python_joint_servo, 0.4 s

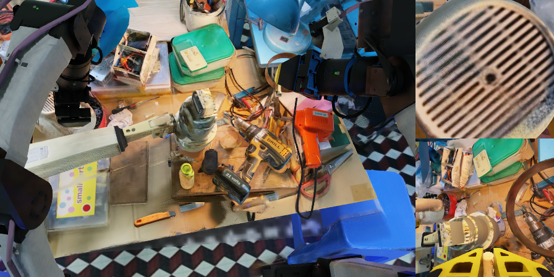R joints 3 84 89 -57 -32 18, 360 -176 289, 50 55 -67, 9 -81 -58, 8. L joints -13 121 120 -89 -23 -113, 406 253 177, 10 38 -92, 97 15 17, 92. Camera 53 4 734, 40 -7 -92, -7 -100 4
right.servo_j([0.048, 1.471, 1.558, -0.998, -0.551, 0.317])
right.gripper.move(0.008)
left.servo_j([-0.223, 2.105, 2.103, -1.558, -0.405, -1.976])
left.gripper.move(0.092)

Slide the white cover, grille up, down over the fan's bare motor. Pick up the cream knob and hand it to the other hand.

right.gripper.move(0.000)
left.servo_j([-0.225, 2.082, 2.121, -1.573, -0.409, -1.979])
left.gripper.move(0.075)
